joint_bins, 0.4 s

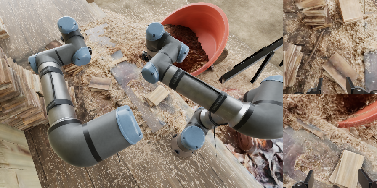R joints -38 -76 -107 -83 76 76, 403 -72 277, 22 -10 -97, -42 -91 0, 77. L joints -61 -70 -114 -72 92 -8, 419 356 280, 20 14 -97, 59 -81 1, 43. Camera -181 16 984, 48 -2 -88, 1 -100 2

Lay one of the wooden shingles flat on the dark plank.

131 118 132 131 132 138 226 128 123 126 130 130 117 127
